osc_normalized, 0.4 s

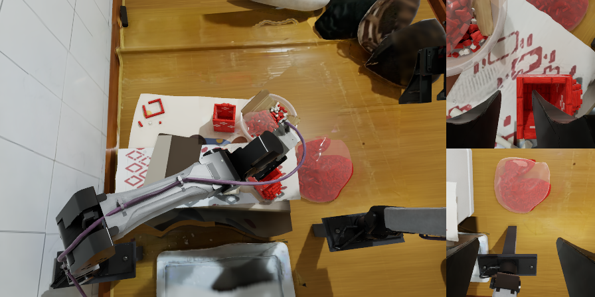R 270 -446 304, 45 0 -89, -1 -100 -1, 87. L 219 -116 101, 35 -63 -70, -87 -49 1, 35. Camera 46 25 741, 33 -4 -94, -12 -99 0

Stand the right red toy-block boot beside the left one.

[0.000, 0.000, 0.000, 0.000, 0.000, 0.000, -1.00, -0.003, 0.002, -0.003, -0.008, -0.008, 0.007, 0.22]
